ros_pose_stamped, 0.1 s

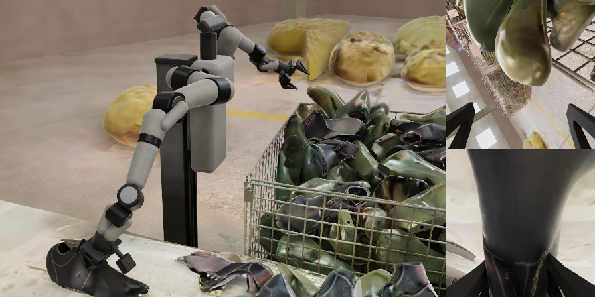R -84 -653 74, -47 14 -87, -16 -98 -7, 43. L 272 559 367, 79 32 -52, -58 10 -81, 89. Base. Camera 660 -1737 881, -30 89 -34, 95 31 0
right_pose: {position: {x: -0.0845, y: -0.6525, z: 0.0742}, orientation: {x: -0.965, y: 0.070, z: 0.248, w: 0.054}}
right_gripper: {position: 0.0431}
left_pose: {position: {x: 0.2723, y: 0.5589, z: 0.3668}, orientation: {x: -0.638, y: 0.595, z: -0.207, w: 0.444}}
left_gripper: {position: 0.0887}
base: {forward: 0.0000, left: 0.0000, turn_left: 0.000}

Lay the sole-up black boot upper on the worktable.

right_pose: {position: {x: -0.0848, y: -0.6526, z: 0.0742}, orientation: {x: -0.965, y: 0.070, z: 0.248, w: 0.054}}
right_gripper: {position: 0.0832}
left_pose: {position: {x: 0.2794, y: 0.5633, z: 0.3668}, orientation: {x: -0.637, y: 0.591, z: -0.201, w: 0.453}}
left_gripper: {position: 0.0900}
base: {forward: -0.0001, left: 0.0000, turn_left: 0.000}
